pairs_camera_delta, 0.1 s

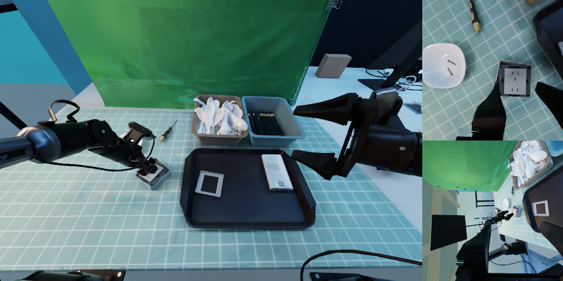R 166 -10 286, -78 -21 59, 26 75 61, 99. L -218 76 514, 15 40 90, 86 40 -32, 72. Camera 521, 2 -68 -73

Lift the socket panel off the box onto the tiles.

R: position x=+0 y=+0 z=+0 grip=+1 | L: position x=+7 y=+0 z=-5 rotation rx=-1.1 ry=+2.1 rz=+0.1 grip=+1
